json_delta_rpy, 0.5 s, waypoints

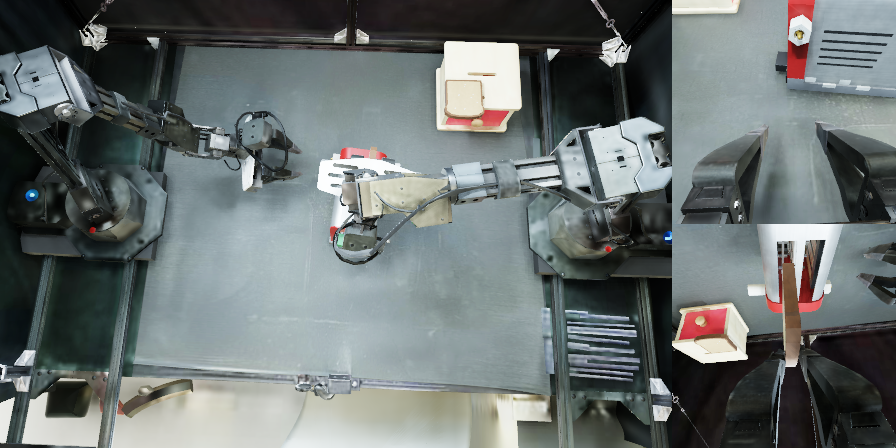R 37 -40 242, 50 -5 -87, 12 99 2, 10. L 114 103 55, 3 -88 -48, -100 -4 1, 41. Camera -277 1 1035, 26 2 -97, 4 -100 -1

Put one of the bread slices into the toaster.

{"right": {"position": {"x": 4.4, "y": 0.0, "z": -19.3}, "rotation": {"roll": -2.0, "pitch": 0.0, "yaw": 0.5}, "grip": 0.00}, "left": {"position": {"x": 0.0, "y": 0.2, "z": -0.3}, "grip": 0.70}}
